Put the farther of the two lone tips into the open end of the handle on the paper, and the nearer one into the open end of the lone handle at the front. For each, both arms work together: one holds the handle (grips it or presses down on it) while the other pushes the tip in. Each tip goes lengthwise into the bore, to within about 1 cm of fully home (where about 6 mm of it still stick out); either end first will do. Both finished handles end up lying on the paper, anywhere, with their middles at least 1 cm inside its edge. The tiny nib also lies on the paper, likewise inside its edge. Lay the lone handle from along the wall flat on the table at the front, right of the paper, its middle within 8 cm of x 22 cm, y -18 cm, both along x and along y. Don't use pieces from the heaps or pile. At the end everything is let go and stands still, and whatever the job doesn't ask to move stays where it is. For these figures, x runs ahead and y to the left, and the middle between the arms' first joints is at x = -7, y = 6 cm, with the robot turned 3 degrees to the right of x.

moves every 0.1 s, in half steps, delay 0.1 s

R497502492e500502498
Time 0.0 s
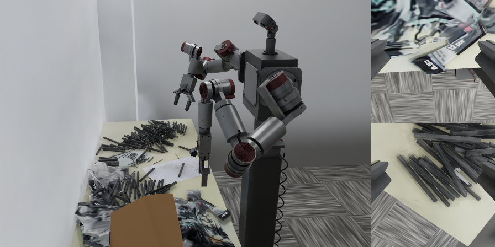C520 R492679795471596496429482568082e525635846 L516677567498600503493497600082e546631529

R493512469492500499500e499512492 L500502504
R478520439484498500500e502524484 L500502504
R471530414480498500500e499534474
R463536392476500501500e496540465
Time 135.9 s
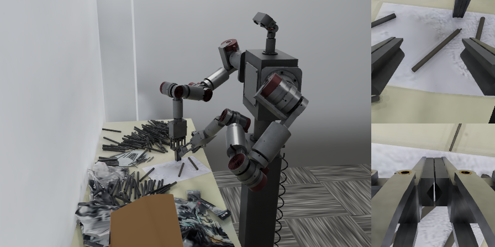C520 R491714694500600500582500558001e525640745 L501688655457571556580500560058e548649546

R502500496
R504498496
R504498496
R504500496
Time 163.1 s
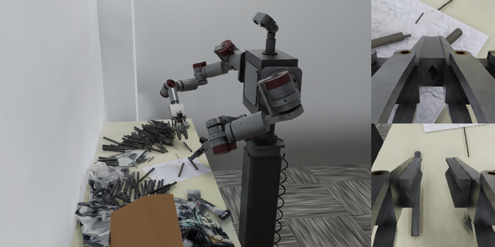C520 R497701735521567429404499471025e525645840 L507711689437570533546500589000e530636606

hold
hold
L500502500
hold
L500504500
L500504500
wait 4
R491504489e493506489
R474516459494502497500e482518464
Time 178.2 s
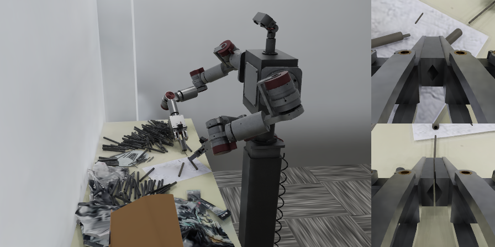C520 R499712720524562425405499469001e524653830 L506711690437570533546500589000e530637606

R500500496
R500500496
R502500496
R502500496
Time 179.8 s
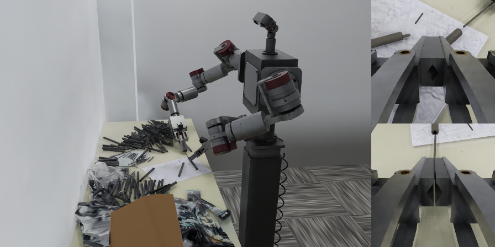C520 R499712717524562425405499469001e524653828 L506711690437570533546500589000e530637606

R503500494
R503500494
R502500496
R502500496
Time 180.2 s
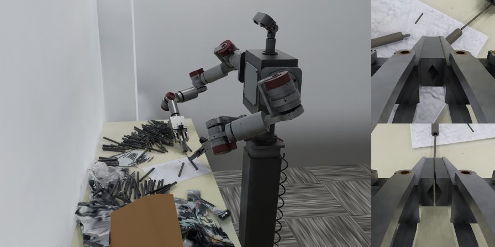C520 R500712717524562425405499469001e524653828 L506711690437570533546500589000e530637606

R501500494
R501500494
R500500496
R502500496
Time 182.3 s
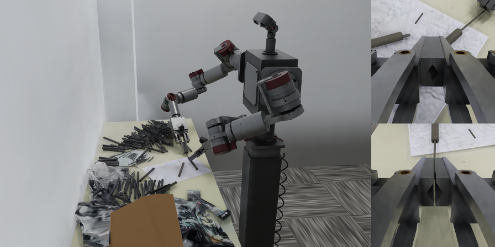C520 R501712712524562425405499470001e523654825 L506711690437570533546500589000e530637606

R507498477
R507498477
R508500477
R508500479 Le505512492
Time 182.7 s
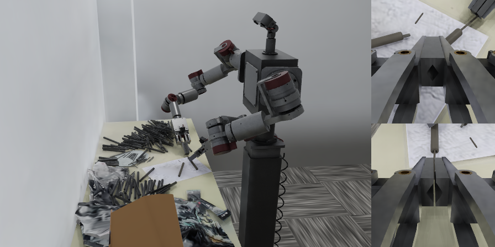C520 R502712708524562425405499470001e522655823 L506711690437570533546500589000e531637606

R508500479 Le505514492
R507500477 L502504498
R506500481
R503500486
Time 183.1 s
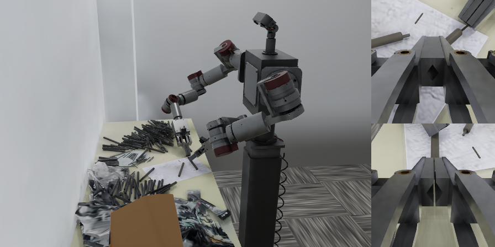C520 R504712703524562425405499470001e522656820 L506711690437570533546500589000e531638606

R503500494500498500514
R500500498500498500508
hold
hold
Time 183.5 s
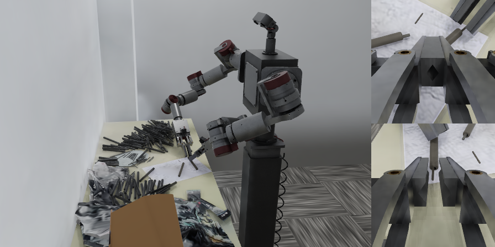C520 R503712702524562425405499469009e521656819 L506711690437570533546500589000e531638606

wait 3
R500500504
R497500510
R497502514
R494502515
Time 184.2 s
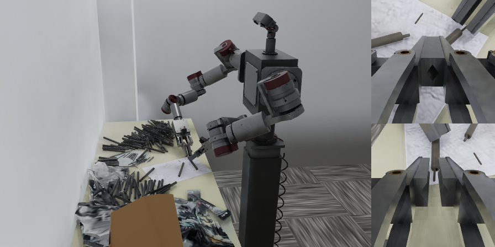C520 R504712703524561425405499468009e521656820 L506711690437570533546500589000e531638606

R494502515
R495502514
R497500508500500500495 Le505512492
R500500502500500500495 Le505512492
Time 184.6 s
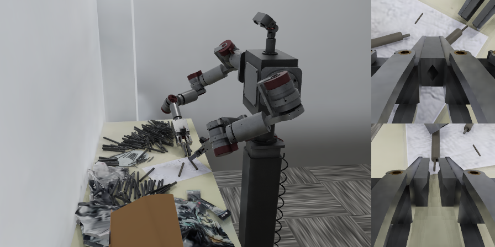C520 R503712706524562425405499468004e522656821 L506711690437570533546499589000e531638606

L500504498
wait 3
R500500498
R501500494
R503500490
R503500488
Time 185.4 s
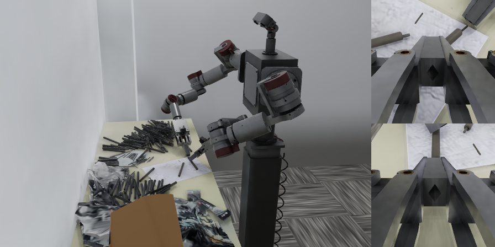C520 R503712705524562425405499468000e522656821 L506711690437570533546499589000e532639605

R503500486
R503500486
R503500490
R503500492
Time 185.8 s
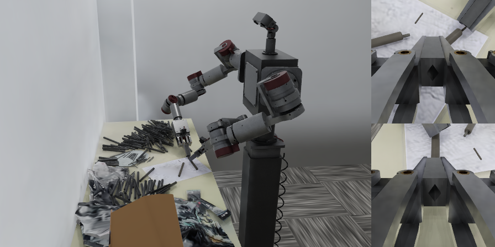C520 R504712703524562425405499468000e521656820 L506711690437570533546499589000e532639605

R500500496500500500505
R500500498500500500505
R500500498500500500505
R500500500500500500505
R500500500500500500505
R500500502500500500508 L500492498
R500500502500500500508 L500482498
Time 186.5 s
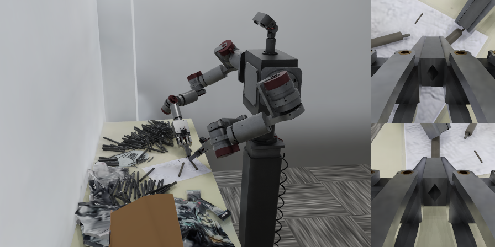C520 R504712703524562425405499468001e521656819 L506711689437571533545499589000e531639605

R498496504500500500507 L501476492500500500514
R497490506 L501474488500500500514e497504488
R497488506 L501476486500500500512e497504488
R497490506 L503482486
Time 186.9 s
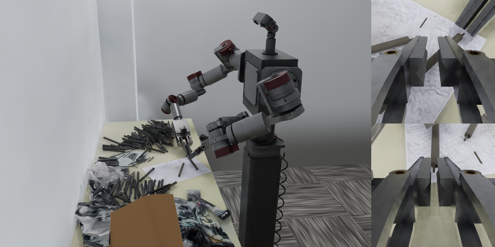C520 R504711703525562425405499468006e521656820 L507706687438571532546499589013e530638604

R500496502500500500506e500498504 L499490492500500502515e492490499
R500500500500500500506e500500502 L498498498500500502515e489482507
R498478504 L502478484498500500510
R497456508 L508458467
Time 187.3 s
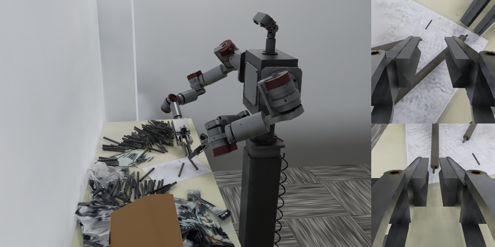C520 R504709703525562425405500468011e520655821 L509704685438571532545500589027e529636603

R495450508500500502507 L506450458500500502515
R496452504500500502507 L506452458500500502515
R498452502500500502512 L508452459500500500524
R498452500500500502508 L509452457500500500516e495504471
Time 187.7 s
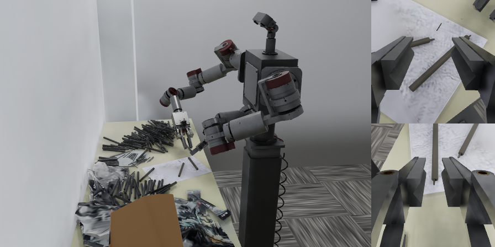C520 R504699704524561425405500469020e518652823 L511694677437571532545500589046e526634599

R498460500500500502506 L506460464500500500513e501510476
R498480502 L502482482500500500506
R498496502 L499496494
hold
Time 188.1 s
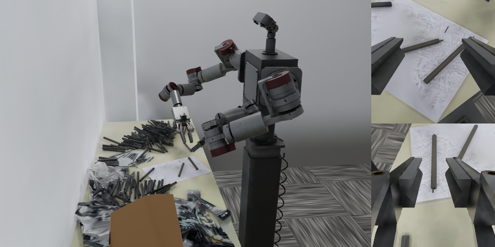C520 R504694704524561425405499469025e517650823 L512688672437571532546500589059e526634596

hold
hold
hold
hold
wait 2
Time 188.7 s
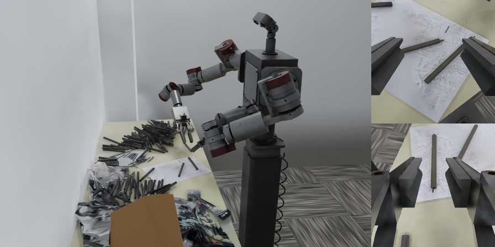C520 R504694704524561425405499469025e517650823 L512689672437571532546500589059e526634596

hold
hold
hold
hold
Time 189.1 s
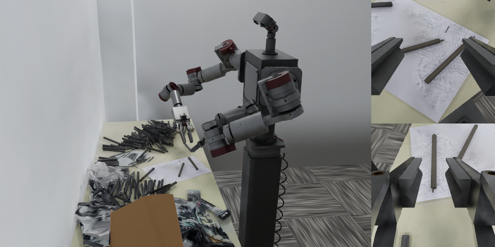C520 R504694704524561425405499469025e517650823 L512689672437571532546500589059e526634596

hold
hold
hold
hold
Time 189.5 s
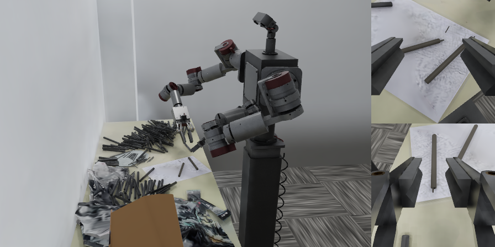C520 R504694704524561425405499469025e517650823 L512689672437571532546500589059e526634596

done
